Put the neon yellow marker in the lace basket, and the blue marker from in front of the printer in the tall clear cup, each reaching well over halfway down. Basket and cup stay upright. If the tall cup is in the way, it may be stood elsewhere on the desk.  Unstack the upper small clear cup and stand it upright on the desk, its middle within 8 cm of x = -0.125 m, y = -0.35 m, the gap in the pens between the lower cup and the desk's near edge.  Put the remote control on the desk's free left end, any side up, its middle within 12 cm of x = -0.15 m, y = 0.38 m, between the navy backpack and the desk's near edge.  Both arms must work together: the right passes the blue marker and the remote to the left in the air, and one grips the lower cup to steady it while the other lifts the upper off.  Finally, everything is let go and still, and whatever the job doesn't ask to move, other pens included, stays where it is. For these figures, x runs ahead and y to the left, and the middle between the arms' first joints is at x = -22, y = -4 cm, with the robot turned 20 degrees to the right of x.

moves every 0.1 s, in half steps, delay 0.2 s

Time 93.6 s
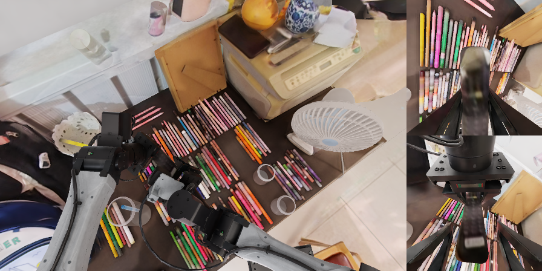C568 R478651289447542573558456568070 L465661303528588538559453566040

R513504485 L486488504
R523496471 L476476506
R533492457495500495500 L466458488503500505490
R542502454494502492500 L457438469506496508490
R552520454492504485500 L455424452508496508490
R546540469491506481500 L467428455509498507490
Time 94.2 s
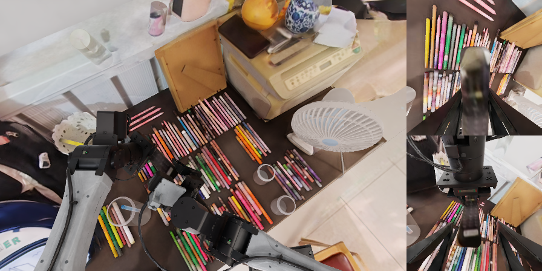C568 R479641282441536572559458569070 L460658301525589537559455567040

R542544476489508478500 L466424451510496509490
R539546480489508478500 L467426447509496511490
R540542476491506481500 L459422439509494511490
R536536481492506483500 L464428449510494509490
R533536486494506484500 L463428446511494511490
